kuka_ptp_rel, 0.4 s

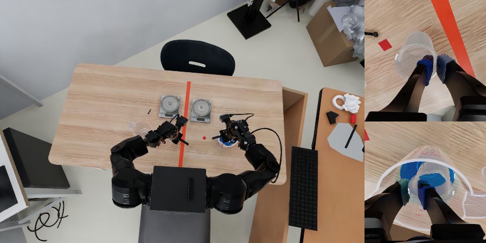R joints 43 50 -64 74 67 -1 -65, 266 -216 69, -3 9 -100, 33 -94 -9, 6. L joints -40 -20 68 80 -49 22 71, 252 30 57, 2 -12 -99, -51 -85 9, 5. Camera -7 -4 1182, 30 0 -96, 5 -100 1

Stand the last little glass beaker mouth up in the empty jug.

R: PTP_REL {A1 -0.30, A2 -0.96, A3 -0.29, A4 -1.78, A5 -0.38, A6 0.49, A7 0.79}
R: GRIP(18.1)
L: PTP_REL {A1 0.13, A2 0.00, A3 0.00, A4 0.00, A5 0.01, A6 -0.24, A7 -0.22}
L: GRIP(0.0)
